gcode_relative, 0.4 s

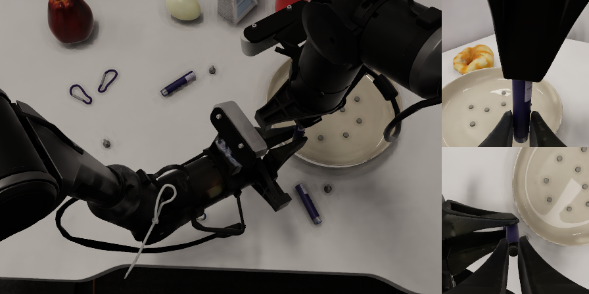R 287 -76 164, 9 6 -99, 57 -82 0, 7. L 281 -70 106, 57 -78 -24, -81 -59 0, 11. Camera -9 -8 715, 41 5 -91, 7 -100 -2

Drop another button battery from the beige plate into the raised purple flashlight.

T1 G91 G1 X0.8 Y1.0 Z0.0 A0.0 B0.2 C-0.1 S18.0
T2 G91 G1 X0.0 Y0.0 Z0.0 A0.0 B0.0 C0.0 S0.0
